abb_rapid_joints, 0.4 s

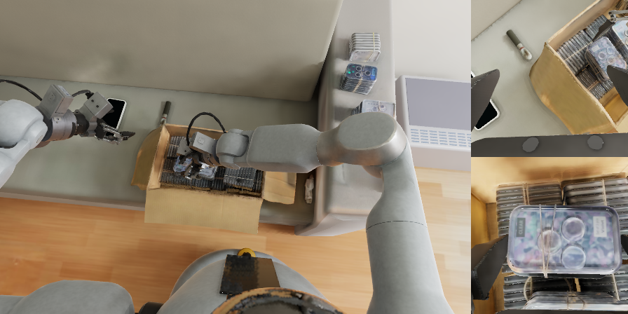R joints -165 -89 84 74 83 -16 -1, 418 234 101, 10 58 -81, 99 -17 0, 97. L joints 36 3 12 -105 -61 30 31, 448 380 306, 43 -37 -82, -65 -76 1, 97. Camera 116 33 1101, 31 3 -95, 10 -100 0
T_ROB_R: MoveAbsJ [-165.1,-89.2,84.0,73.6,82.6,-15.5,-1.4], vmax, fine, tool0;
T_ROB_R: g_MoveTo 96.9;
T_ROB_L: MoveAbsJ [35.7,3.0,11.7,-105.3,-61.3,30.2,30.7], vmax, fine, tool0;
T_ROB_L: g_MoveTo 97.0;

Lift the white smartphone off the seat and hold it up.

T_ROB_R: MoveAbsJ [-160.5,-84.4,84.4,81.6,83.4,-16.6,-0.1], vmax, fine, tool0;
T_ROB_R: g_MoveTo 98.4;
T_ROB_L: g_MoveTo 97.4;
